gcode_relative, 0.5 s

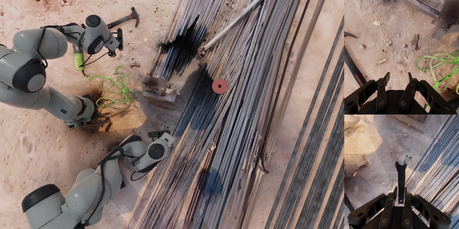R 389 -185 112, 3 -4 -100, 96 -29 4, 25. L 351 501 80, -1 0 -100, -34 -94 0, 60. Camera 480 -109 1305, 3 6 -100, 92 -40 1

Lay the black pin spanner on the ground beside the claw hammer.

T1 G91 G1 X-0.2 Y-0.1 Z-0.6 A0.1 B0.1 C-0.3 S0.0
T2 G91 G1 X0.0 Y0.0 Z0.0 A0.0 B0.0 C0.0 S60.1
